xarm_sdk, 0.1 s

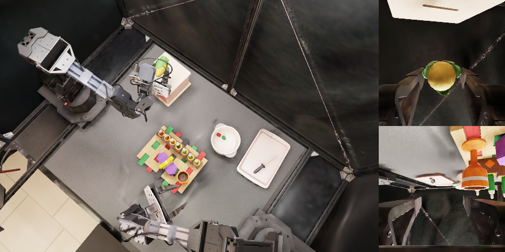R -55 -118 121, 78 -37 -51, 41 91 -2, 59. L 261 222 210, 93 28 -25, -29 96 2, 50. Camera -63 -174 1107, 22 18 -96, 61 -79 -1
right.set_servo_cartesian([-55.3, -118.5, 120.9, -177.4, 59.5, 157.8])
right.set_gripper_position(791)
left.set_servo_cartesian([261.2, 222.1, 210.2, 175.9, 75.5, -167.1])
left.set_gripper_position(674)

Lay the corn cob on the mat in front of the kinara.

right.set_servo_cartesian([-55.1, -118.5, 121.1, -177.6, 59.6, 157.6])
right.set_gripper_position(814)
left.set_servo_cartesian([208.6, 167.9, 230.1, 181.5, 75.0, -170.3])
left.set_gripper_position(139)
